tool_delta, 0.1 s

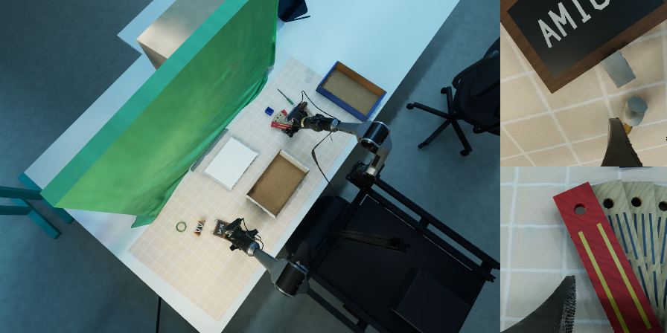R 215 1182 486, -43 84 32, 60 0 80, 99. L -14 1176 -114, 13 98 -17, 83 -1 56, 35. Camera 1218, 0 98 21, 100 0 0

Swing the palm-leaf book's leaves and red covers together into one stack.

R498499523500500501501 L499500525500499502501
